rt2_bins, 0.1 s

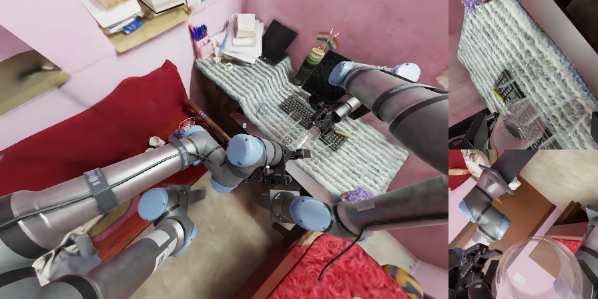R 332 -356 215, -62 72 -32, -43 -65 -63, 68. L 207 -234 269, 16 -71 -68, 8 70 -71, 87. Camera 69 13 754, 30 4 -95, 6 -100 -2

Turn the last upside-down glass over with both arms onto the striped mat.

0 128 128 128 128 128 128 175 132 125 127 130 122 126 0
